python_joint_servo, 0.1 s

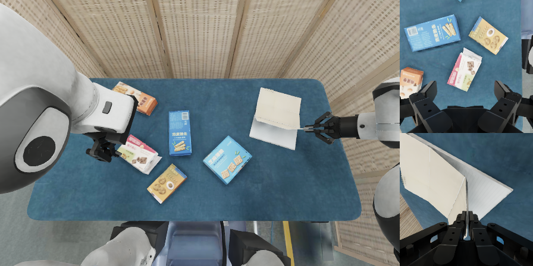R joints 8 30 -38 -116 63 112 -40, 548 -384 116, 18 59 -79, -92 -18 -35, 4. L joints 0 -41 0 -153 0 113 45, 336 252 329, 3 1 -100, -100 0 -3, 85. Camera 222 27 748, 35 5 -94, 15 -99 0
right.servo_j([0.144, 0.525, -0.655, -2.033, 1.092, 1.961, -0.691])
right.gripper.move(0.004)
left.servo_j([0.005, -0.723, -0.004, -2.666, 0.009, 1.974, 0.788])
left.gripper.move(0.085)

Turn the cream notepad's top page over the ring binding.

right.servo_j([0.159, 0.472, -0.710, -2.066, 0.973, 1.910, -0.625])
right.gripper.move(0.000)
